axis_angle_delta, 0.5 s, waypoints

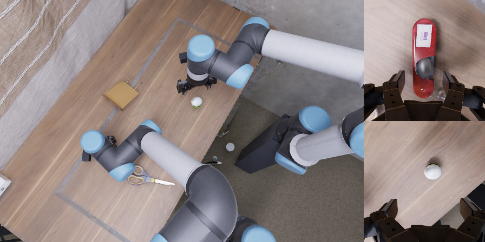R 445 -125 233, -1 -1 -100, -70 -71 1, 85. L 634 241 43, 1 0 -100, 49 -87 1, 52. Camera 288 256 1132, 15 -26 -95, -87 -50 0

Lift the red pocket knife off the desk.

right position: 0.0 0.0 0.0
left position: -0.1 0.0 -1.8; rotation: 0.51 0.60 -0.62 0.6; gripper: 5.0
